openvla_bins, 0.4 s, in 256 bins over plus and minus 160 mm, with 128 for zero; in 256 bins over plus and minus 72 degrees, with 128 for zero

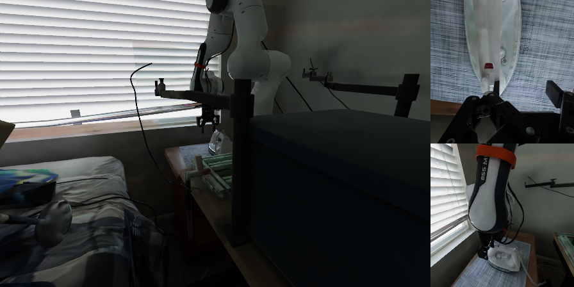R -41 -70 1306, 0 95 31, -91 13 -39, 69. Camera 468, 0 -95 -31

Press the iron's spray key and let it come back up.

128 115 123 128 128 128 205
